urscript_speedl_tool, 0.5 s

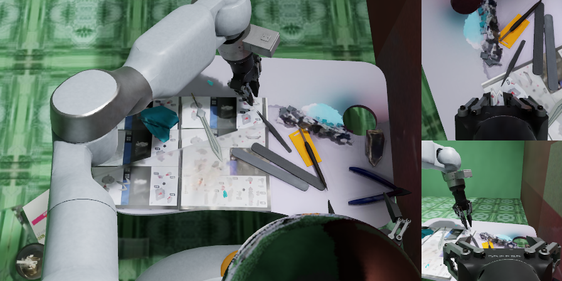R 265 996 316, -16 28 95, 99 2 16, 102. L 95 1134 589, 23 97 -11, -45 0 -90, 24. Camera 1170, 0 92 39, 100 0 0

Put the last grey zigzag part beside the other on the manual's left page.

speedl(in_tool([0.000, 0.000, 0.000, 0.00, 0.00, 0.00]), a=5) # right
rq_move(0) # right
speedl(in_tool([-0.010, 0.000, 0.025, 0.01, -0.05, -0.04]), a=5) # left
rq_move(163) # left
